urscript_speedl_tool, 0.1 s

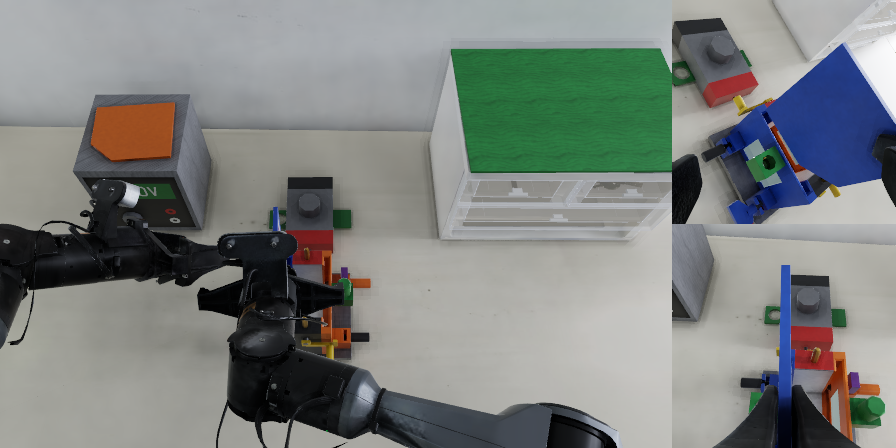R -76 620 295, -4 66 75, 100 2 4, 6. L -178 616 324, 71 59 39, 70 -54 -46, 99. Camera 865, 0 86 51, 100 0 0

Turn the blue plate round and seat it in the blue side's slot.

speedl(in_tool([-0.016, -0.004, 0.010, 0.00, 0.00, 0.00]), a=5) # right
rq_move(255) # right
speedl(in_tool([0.002, -0.022, -0.010, 0.03, 0.05, -0.22]), a=5) # left
rq_move(1) # left
